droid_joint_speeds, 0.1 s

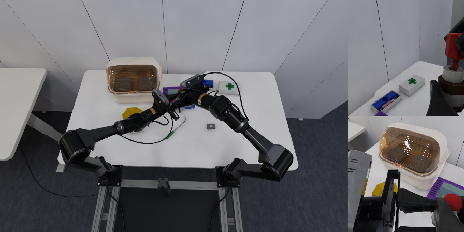R joints 46 69 -72 -9 39 15, 284 -62 409, 64 57 -52, 60 -79 -12, 17. L joints -50 85 -47 8 -31 -3, 288 -52 356, 60 -80 -5, -80 -59 -4, 26. Camera -175 -42 1079, 45 2 -89, 1 -100 -2

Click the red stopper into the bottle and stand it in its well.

[0.01, -0.03, 0.14, -0.06, -0.13, 0.05, 1.00, 0.02, 0.00, 0.01, 0.03, -0.01, -0.03, 1.00]
